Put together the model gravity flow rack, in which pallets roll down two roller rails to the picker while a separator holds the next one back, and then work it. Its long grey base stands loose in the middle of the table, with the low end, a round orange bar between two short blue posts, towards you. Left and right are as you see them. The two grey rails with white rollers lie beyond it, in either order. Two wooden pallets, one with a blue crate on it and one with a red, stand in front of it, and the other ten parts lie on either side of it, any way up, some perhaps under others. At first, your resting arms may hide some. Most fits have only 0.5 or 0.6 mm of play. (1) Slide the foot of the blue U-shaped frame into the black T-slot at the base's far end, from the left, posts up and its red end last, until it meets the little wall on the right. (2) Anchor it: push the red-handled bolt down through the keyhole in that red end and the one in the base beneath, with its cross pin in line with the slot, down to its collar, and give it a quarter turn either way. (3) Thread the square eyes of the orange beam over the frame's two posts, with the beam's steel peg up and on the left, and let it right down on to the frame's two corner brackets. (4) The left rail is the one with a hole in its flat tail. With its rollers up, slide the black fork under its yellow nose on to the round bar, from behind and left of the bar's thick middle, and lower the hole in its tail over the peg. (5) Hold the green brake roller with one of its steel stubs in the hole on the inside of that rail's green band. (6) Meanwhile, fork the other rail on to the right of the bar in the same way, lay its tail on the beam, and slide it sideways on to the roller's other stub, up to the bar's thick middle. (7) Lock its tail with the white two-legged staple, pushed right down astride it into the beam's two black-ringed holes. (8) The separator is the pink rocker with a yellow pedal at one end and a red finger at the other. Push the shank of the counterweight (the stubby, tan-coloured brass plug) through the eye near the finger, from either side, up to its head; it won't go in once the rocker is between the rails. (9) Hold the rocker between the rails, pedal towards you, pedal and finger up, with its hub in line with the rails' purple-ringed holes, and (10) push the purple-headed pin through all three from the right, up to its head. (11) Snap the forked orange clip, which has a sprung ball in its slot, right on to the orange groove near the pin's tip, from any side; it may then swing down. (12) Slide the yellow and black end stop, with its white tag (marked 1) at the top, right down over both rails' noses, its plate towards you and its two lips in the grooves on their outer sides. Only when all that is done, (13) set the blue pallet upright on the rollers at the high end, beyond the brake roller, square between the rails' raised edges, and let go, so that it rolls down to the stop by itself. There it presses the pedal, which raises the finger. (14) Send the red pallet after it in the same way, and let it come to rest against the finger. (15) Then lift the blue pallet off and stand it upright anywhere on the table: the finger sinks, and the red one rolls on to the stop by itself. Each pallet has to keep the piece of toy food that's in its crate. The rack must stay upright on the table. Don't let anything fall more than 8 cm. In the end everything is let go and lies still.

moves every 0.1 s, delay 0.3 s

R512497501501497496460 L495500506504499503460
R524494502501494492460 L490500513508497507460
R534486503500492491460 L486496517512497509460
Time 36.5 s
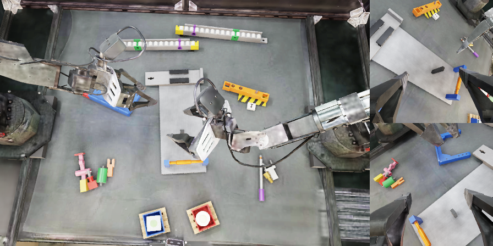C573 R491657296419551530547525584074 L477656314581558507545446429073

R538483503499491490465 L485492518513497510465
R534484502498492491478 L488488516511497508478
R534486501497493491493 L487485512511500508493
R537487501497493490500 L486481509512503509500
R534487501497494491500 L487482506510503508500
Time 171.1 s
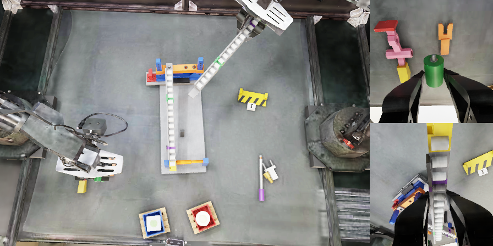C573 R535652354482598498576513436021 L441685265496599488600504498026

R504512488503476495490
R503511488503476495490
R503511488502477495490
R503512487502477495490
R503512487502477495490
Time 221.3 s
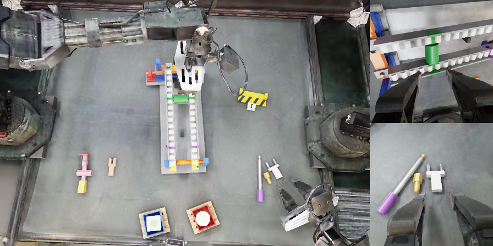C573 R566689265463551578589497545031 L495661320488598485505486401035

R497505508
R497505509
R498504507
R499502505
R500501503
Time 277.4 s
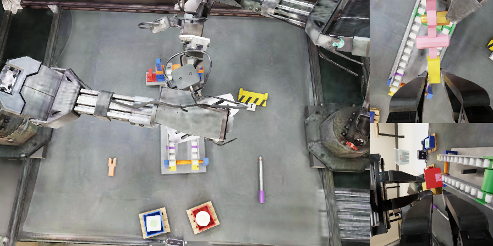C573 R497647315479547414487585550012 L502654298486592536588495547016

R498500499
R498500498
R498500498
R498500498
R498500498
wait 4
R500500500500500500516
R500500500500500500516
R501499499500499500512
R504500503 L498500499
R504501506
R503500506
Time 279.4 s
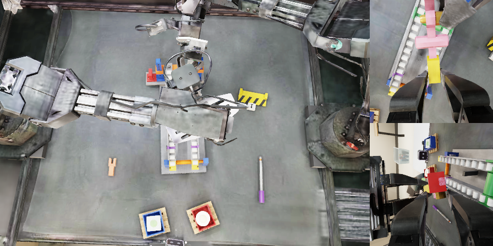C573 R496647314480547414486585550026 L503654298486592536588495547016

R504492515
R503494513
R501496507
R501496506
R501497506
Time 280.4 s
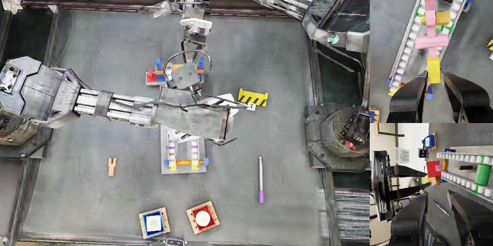C573 R499643322480547414486585550026 L502654298486592536588495547016

hold
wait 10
R513503494503497501509 L499502495496503499490
R526507488506494502509 L498503490492506498490
R536507483507491503506 L496503486489508498490
R539505480508490504500 L495504486488508498490
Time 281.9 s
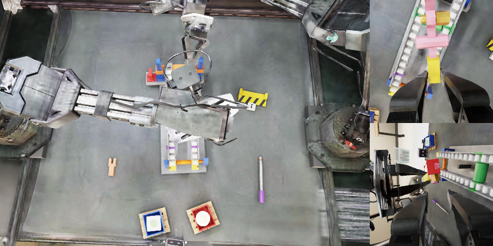C573 R499642323480548414486585551028 L502654297487593535588495547016

R540506479508490503500 L494504486488508498490
R528503484506493502500 L496504491492505499490
R528504483505493502500 L496504491492505499490
R533507481506491502500 L495505488491507499490
R538508477508490502500 L494504486489508498490
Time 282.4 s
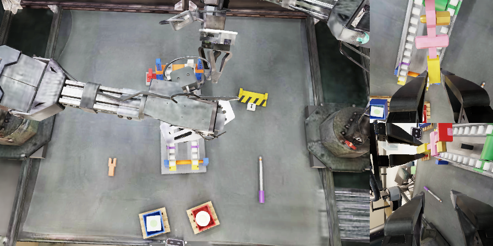C573 R513646318488556418477579557035 L502656292493598521593498537016

R527506482506492501500 L495503490492505499490
R528507482506492502500 L495504490492505499490
R533510481506491502500 L495505488491506499490
R538511478507489502500 L494506485489507499490
R528508482505492501500 L495505490492505499490
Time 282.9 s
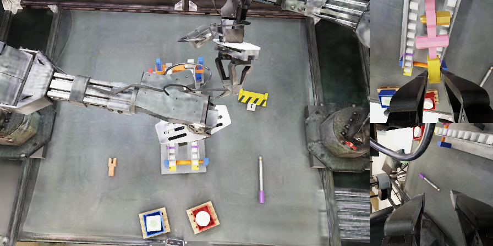C573 R525648312495563423468572561035 L500657287497600509596500529016

R528509481506491501500 L495505490492505499490
R533512480507490502500 L495505488490507499490
R538513476508488502500 L495505485488508498490
R527510482505491501500 L496504490492504499490
R527511482506490501500 L496506489492504499490
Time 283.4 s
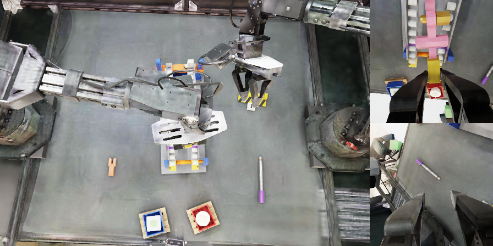C573 R537651305501570429458565564035 L499658282499600495598501519016

R531514479508489501500 L494507487490507499490
R533515477508488501500 L494508487489507498490
R533516475509486502500 L495512488490505499490
R534518473510485502500 L496515489491505499490
R528516477508487501500 L496515491493504499490
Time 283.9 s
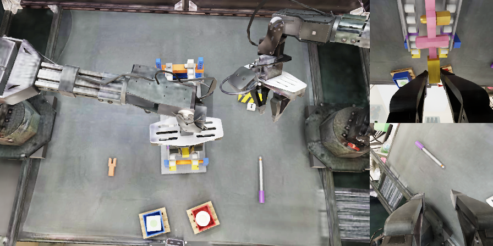C573 R548654298506578437448556565035 L498660277501598483599501510016

R526517476509486501500 L496511495496502500490
R527520474511485501500 L497506498
R521516480509488501500 L497504499
R518517479509488501500 L498503499
R517519477511487501500 L498503499
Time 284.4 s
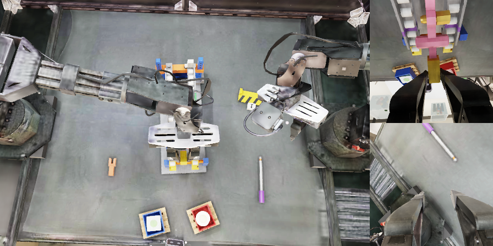C573 R559660287513587453432542560035 L497664273502596472600499503016

R515522470514482501500 L498503499
R512523469514481502500 L498502500
R506523471515482502500
R501524472515482502500
R495524472515481503500
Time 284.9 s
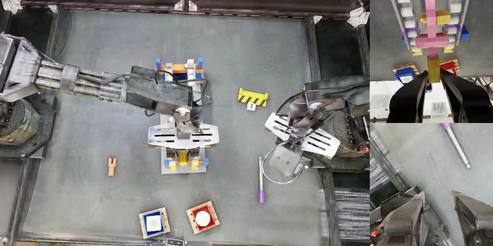C573 R564665276516595472418528550035 L497665273501596471600500503016

R488521472515482504500
R483520472515482504500
R481519473515483504500
R487515482511488503500
R488513486509489502500
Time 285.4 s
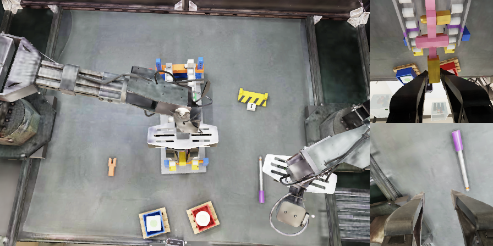C573 R563673264515599494407516533035 L496665273501596471600500503016

R488512487508490502500
R488511487508491502500
R491509489507492502500
R494507493505495501500
R495506495505496501500
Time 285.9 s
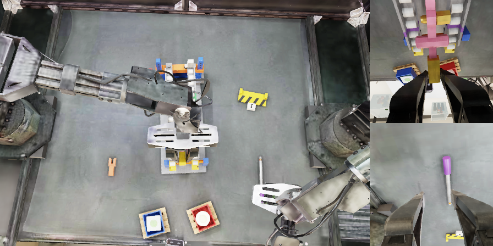C573 R556679254510599513402508516035 L496665273501596471600500503016

R496506495505496501500
R496507495505495501500
R496507494504495501500
R496507495504495501500
R497505495504496501500
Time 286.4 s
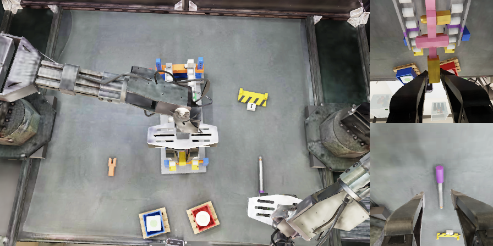C573 R552681251507598519401505510035 L496665273501596471600500503016

R498504497503497501500
R500503499
R501503500
R501503500
R501503500
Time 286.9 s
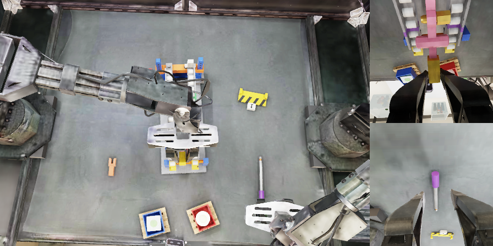C573 R551682249505597523400504506035 L496665273501596471600500503016

R501503500
R501503500
R501502501
hold
hold
hold
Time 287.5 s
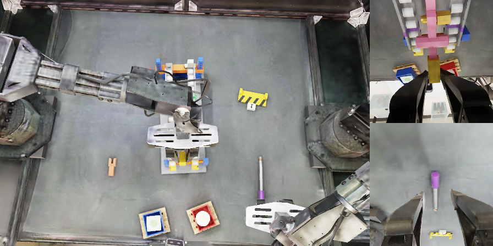C573 R551682249504597524400503505035 L496665273501596471600500503016

hold
R501510503
R501517504
R502518505
R502516506
R502514507
R501512507
R501508506
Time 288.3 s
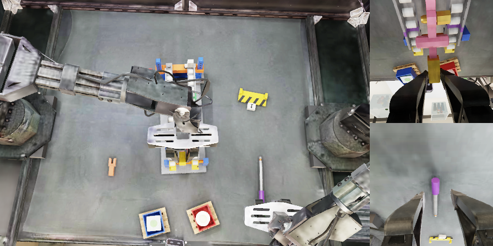C573 R551687249504597523400503504035 L496665273501596471600500503016

R501508506
R501509507
R501510507
R500509507
R500507507
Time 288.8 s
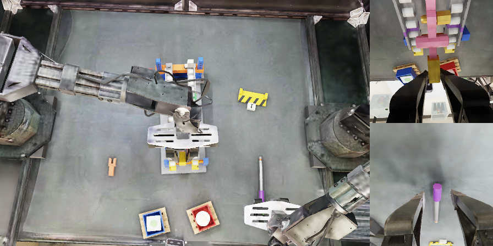C573 R551691250504597523400503503035 L496665273501596471600500503016

R500504506
R500502505
R500502505
R500502505
R500501505
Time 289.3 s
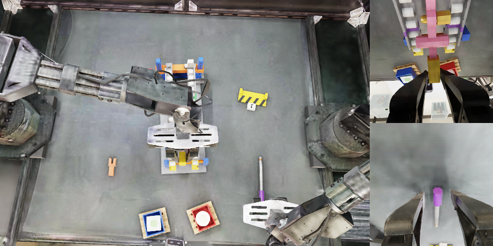C573 R551693250504597523400503503035 L496665273501596471600500503016

R500501504
R500500502
hold
hold
hold
hold
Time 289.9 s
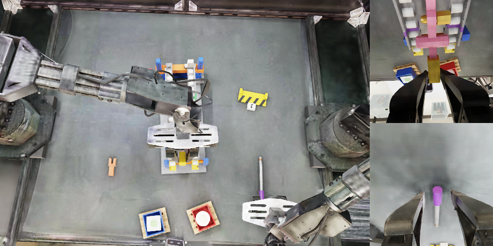C573 R551693251504597524400503504035 L496665273501596471600500503016

R500500500500500501465
R500500500500500501465
R501500499500500501479
R501500499500500500489
R501500499500500500489
R500500499500500500489
hold
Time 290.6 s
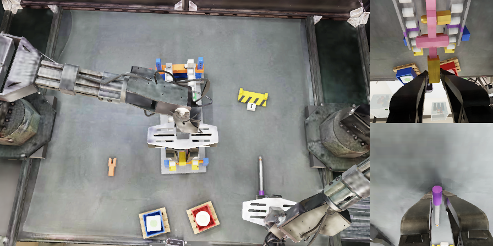C573 R551694252504597524400503505012 L496665273501596471600500503016

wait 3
R500491500
R500482500
R499474498
R497471496
R496479495498499502490
R496487495498499502490
R496492494498498502490
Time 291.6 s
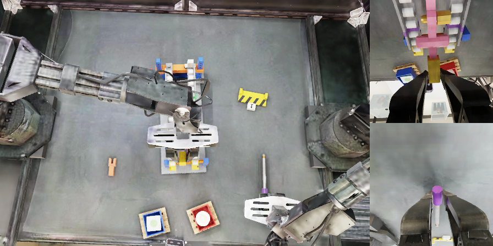C573 R552689253506596526400504506012 L496665273501596471600500503016

R496493494498498502490
R496494494498498502490
R496494495498499502490
R497496496
R498497497
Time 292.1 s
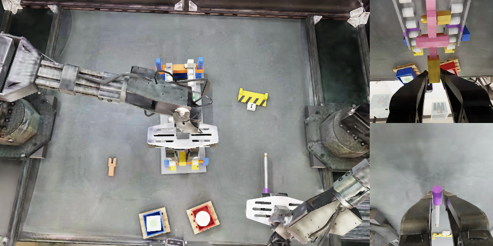C573 R552686253505596526400504506012 L496665273501596471600500503016

R499499499
R500499500
hold
hold
hold
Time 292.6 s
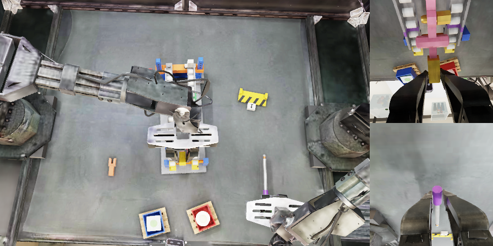C573 R551685252504597524400502505012 L496665273501596471600500503016

L500505500499499501490
L500508501
L500511501
L499513502
L498515501499499502490
L498515501
L498512501
L498511501
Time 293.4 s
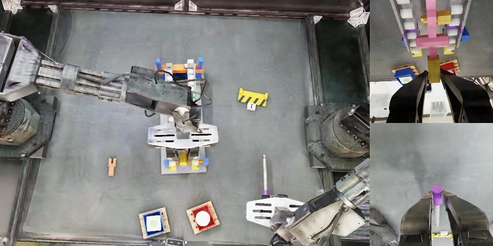C573 R551685252503597524400502505012 L497666273502595470600499503016

L500510501
L503510501
L503509501
L503507500
L502506500
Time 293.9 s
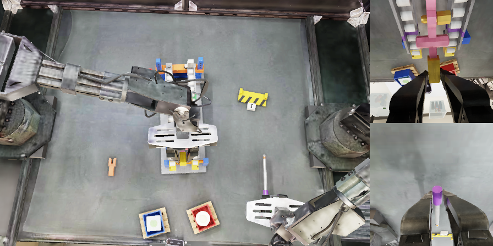C573 R551685252503597524400502505012 L497667273502595469600499504016

L502506500
L501504501
L501502501
hold
hold
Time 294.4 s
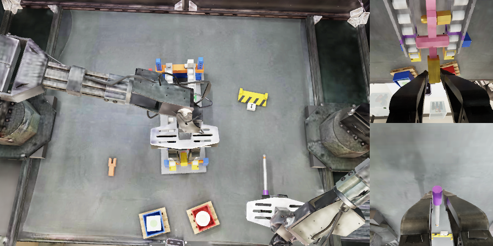C573 R551685252503597524400502505012 L497669273501595469600500504016

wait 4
L500501500501500500490
L500502499502500500490
L499504499503500500490
L499505498504500500490
L499505497504500501490
L497506496504500501490
L498506495504500501490
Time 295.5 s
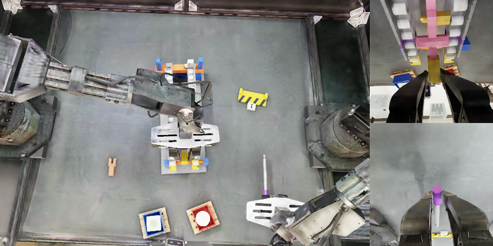C573 R551685252503597524400502505012 L498670275501596471600500504016

L498506496504500500490
L497506495504500501490
L497506495504500501490
L497506496504500501490
L497506496504500501490
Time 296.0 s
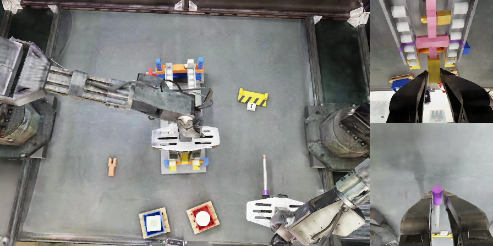C573 R551685252503597524400502505012 L498671275501597477600500505016

L498506496504501501490
L498506496505501501490
L498505496505500500490
L499504496505500500490
L498504496505500501490
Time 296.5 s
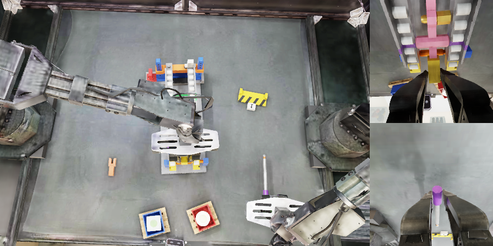C573 R551685252503597524400502505012 L497673275500598482600500505016

L498505496505500501490
L499504496505501500490
L499504496505501500490
L499504496505501500490
L499504495504500501490
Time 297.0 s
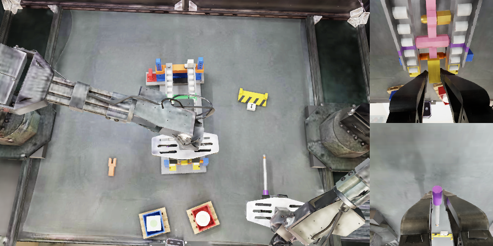C573 R551685252503597524400502505012 L497675275500599489600500505016

L499503496504500501490
L498504497505500500490
L498504496505501500490
L498505496505501501490
L498505496505501501490
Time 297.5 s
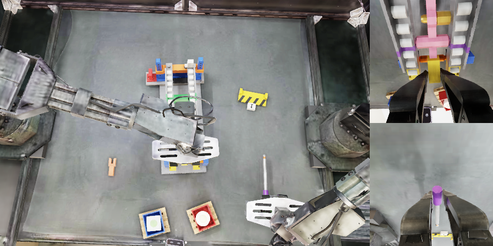C573 R551685252503597524400502505012 L498676275500600495600500505016

L499504496505500500490
L499503496505500500490
L499503496505501500490
L499503496504501500490
L499501497
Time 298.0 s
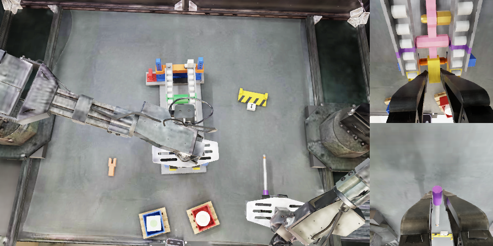C573 R551685252503597524400502505012 L497678275500600502600500505016

L499500498
L499500497
L499500497
L498501497
hold
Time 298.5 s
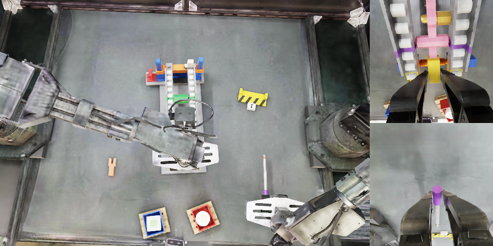C573 R551685252503597524400502505012 L498679274500600505600500505016

hold
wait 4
R502500501499504499490 L499501499
R504500503499509499490
R507500505499516498490 L499501498
R509499507500521498490
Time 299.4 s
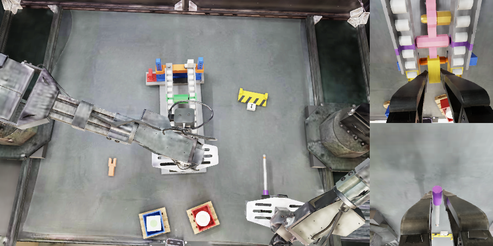C573 R552685252504597524400502506012 L497679274500600506600500505016

R511500510500524497490
R512500510500524497490
R513500510500524498490
R513500509500523498490
R513500509500524497490
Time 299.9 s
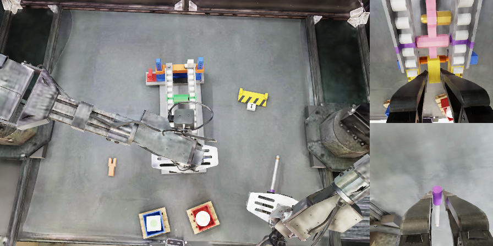C573 R555684253511597521405505531012 L497679273500600506600500505016

R513500509500524496490
R512500510500524496490
R512501510501524496490
R512500509501524496490
R511500509501524497490
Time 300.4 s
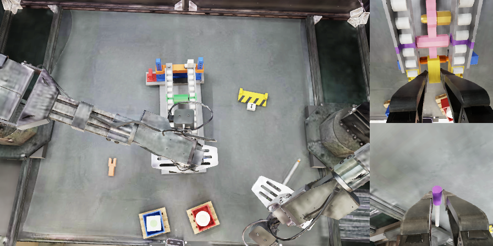C573 R560684255521597514423507563012 L497679273500600506600500505016

R512500509501523496490
R511501509501524496490
R511501509502524496490
R510501509502524495490
R510501509501523495490
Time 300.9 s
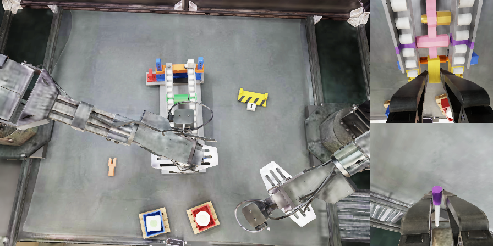C573 R565683258529596506450509586012 L497679273500600506600500505016

R509501509501524495490
R509501509502524495490
R508501508502524495490
R508501508502523494490
R508501509502523494490
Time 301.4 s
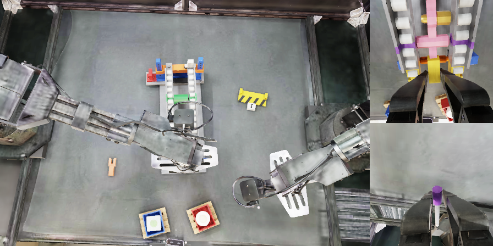C573 R568683260534594497481510598012 L497679273500600506600500505016

R508501509502524494490
R507501509502524494490
R507501508501523493490
R506501508501523493490
R506501508502523492490
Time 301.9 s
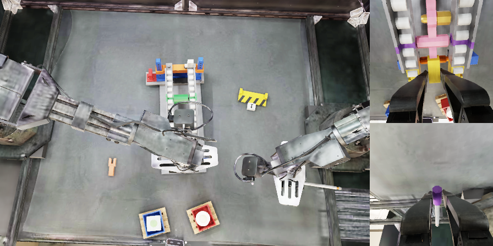C573 R571682263538592486520507598012 L497679273500600506600500505016

R505501508502524492490
R505501508502524492490
R504502508501523492490
R504502506501515494490
R504502504501507496490
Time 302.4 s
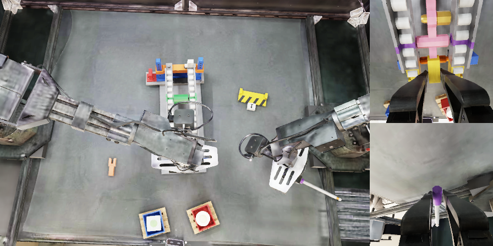C573 R571682266538589474553502585012 L497679273500600506600500505016

R504502501500503497490
R505502501
R504502501
R504502502
R503502502
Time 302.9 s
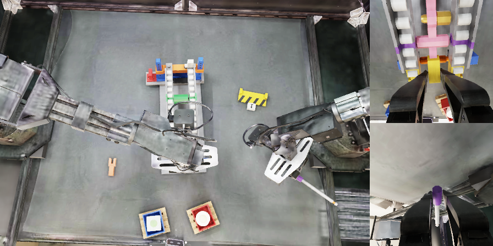C573 R571682267537587469566499575012 L497679273500600506600500505016

R502502501
hold
hold
hold
hold
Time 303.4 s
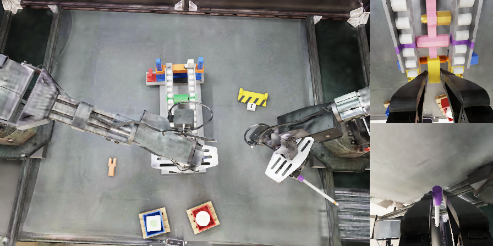C573 R572682267538587468567498574012 L497679273500600506600500505016

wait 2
R500499502501508498490
R499499504501516496490
R498499506501520494490
R497498507501521494490
R496497507501521494490
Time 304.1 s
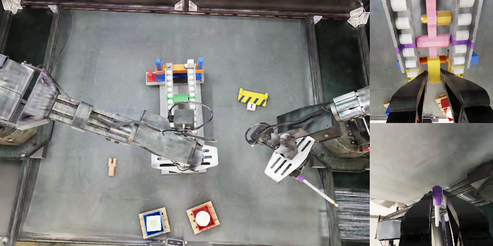C573 R573682267539586467569496572012 L497679273500600506600500505016

R496497506500521493490
R495497506500522493490
R496498506500522493490
R496498506500521492490
R495498506500521492490
